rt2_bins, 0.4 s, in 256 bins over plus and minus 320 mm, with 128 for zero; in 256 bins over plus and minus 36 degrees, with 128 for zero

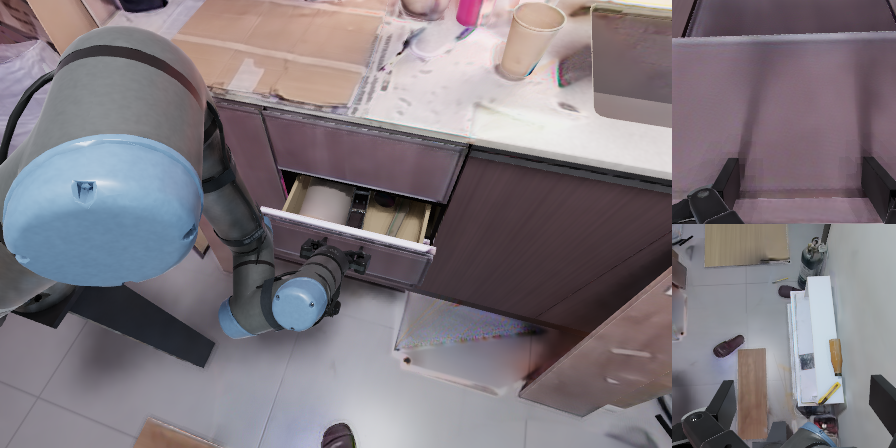R 264 -330 1011, 47 -1 -88, -1 -100 0, 88. L 479 549 139, 0 71 -71, -100 0 0, 80. Camera 610 197 898, -19 46 -87, 95 30 -5

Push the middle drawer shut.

0 128 128 128 128 128 128 0 128 138 128 128 128 128 21
